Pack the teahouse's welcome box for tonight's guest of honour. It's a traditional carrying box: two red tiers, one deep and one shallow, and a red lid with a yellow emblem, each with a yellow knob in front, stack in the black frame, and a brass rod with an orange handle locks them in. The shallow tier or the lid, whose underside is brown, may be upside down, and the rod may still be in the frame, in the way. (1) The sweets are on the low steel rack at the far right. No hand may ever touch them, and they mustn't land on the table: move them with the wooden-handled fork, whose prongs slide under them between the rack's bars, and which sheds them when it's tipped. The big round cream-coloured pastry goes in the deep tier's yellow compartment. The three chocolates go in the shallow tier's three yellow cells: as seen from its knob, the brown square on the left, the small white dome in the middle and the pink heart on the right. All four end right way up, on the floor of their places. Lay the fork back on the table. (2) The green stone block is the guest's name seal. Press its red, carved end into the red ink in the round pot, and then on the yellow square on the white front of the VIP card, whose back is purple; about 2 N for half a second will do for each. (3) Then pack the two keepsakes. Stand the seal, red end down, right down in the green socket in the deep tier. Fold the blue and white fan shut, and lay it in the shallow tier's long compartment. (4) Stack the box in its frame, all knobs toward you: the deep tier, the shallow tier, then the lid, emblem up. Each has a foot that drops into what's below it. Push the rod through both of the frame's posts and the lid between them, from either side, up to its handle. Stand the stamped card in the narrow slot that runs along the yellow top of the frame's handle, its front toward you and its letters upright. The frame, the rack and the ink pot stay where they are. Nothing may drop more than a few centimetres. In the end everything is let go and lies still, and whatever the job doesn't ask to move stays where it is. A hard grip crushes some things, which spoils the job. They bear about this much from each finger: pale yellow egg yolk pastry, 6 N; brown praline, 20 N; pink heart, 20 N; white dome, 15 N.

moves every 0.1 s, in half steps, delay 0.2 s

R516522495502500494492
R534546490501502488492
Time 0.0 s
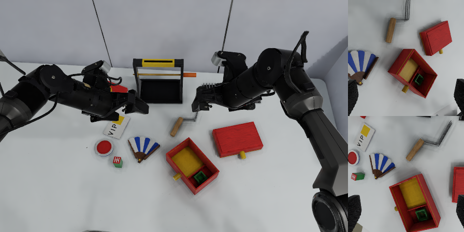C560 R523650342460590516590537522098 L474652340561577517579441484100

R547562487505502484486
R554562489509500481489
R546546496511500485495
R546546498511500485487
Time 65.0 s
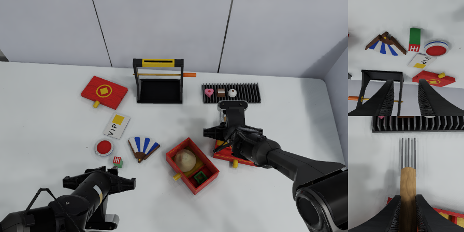C560 R541692352501581558600499500016 L460672310508576564400507505025

R495500514
R495500512
R493498510
R492498508
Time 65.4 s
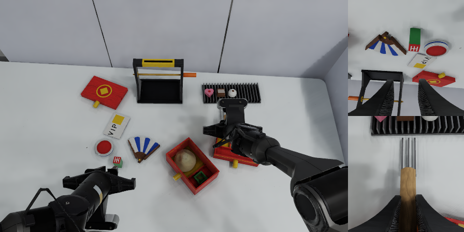C560 R541693353501581558600499499016 L460672310508576564400507505025

R492498506
R494498506
R494498506
R494498504
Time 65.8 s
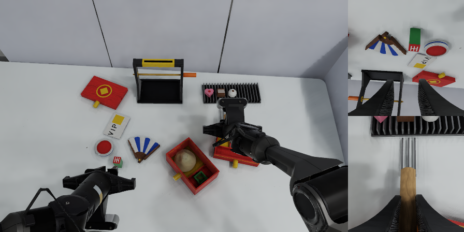C560 R541693353501581558600499500016 L460672310508576564400507505025

R496500502
hold
hold
hold
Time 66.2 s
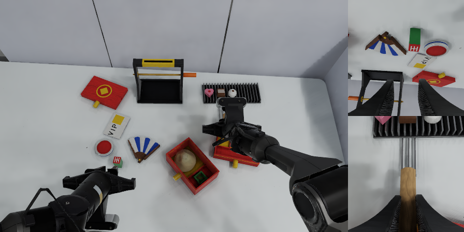C560 R540693354500581559600499500016 L460672310508576564400507505025

hold
R500496502
R500494504504498502490
R500496506
R500498508
R502500506
R504500508
R504500508
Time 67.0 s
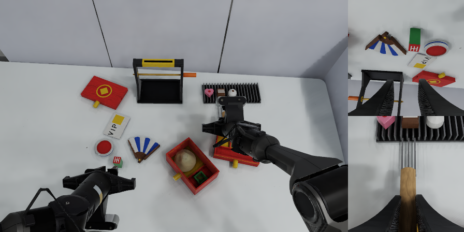C560 R540692355499580560600500501016 L460672310508576564400507505025

R504500508
R502502504
hold
hold
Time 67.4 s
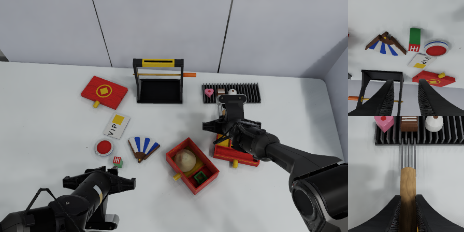C560 R540692357499580560600500501016 L460672310508576564400507505025

hold
hold
R500500508
R501500518
R501500526
